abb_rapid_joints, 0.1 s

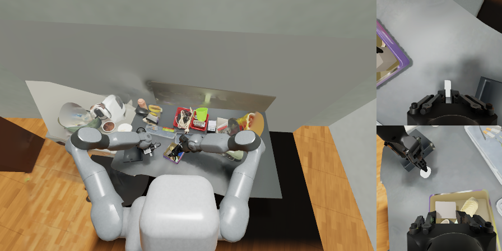R joints 29 65 -104 91 105 -17 -9, 418 70 50, -1 58 -82, 84 -44 -33, 41. L joints -40 -58 117 -95 4 -6 38, 425 222 29, 0 0 -100, -41 91 0, 11. Camera 42 -46 1295, 44 -1 -90, 2 -100 2
T_ROB_R: MoveAbsJ [28.5,64.8,-103.5,90.8,105.0,-16.6,-9.0], vmax, fine, tool0;
T_ROB_R: g_MoveTo 40.6;
T_ROB_L: MoveAbsJ [-39.8,-57.5,117.2,-95.2,4.4,-5.6,38.2], vmax, fine, tool0;
T_ROB_L: g_MoveTo 11.2;

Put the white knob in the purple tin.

T_ROB_R: MoveAbsJ [30.3,71.6,-103.1,84.5,107.8,-26.5,-12.2], vmax, fine, tool0;
T_ROB_R: g_MoveTo 0.0;
T_ROB_L: MoveAbsJ [-39.9,-57.3,117.0,-95.5,4.4,-5.7,37.9], vmax, fine, tool0;
T_ROB_L: g_MoveTo 0.0;
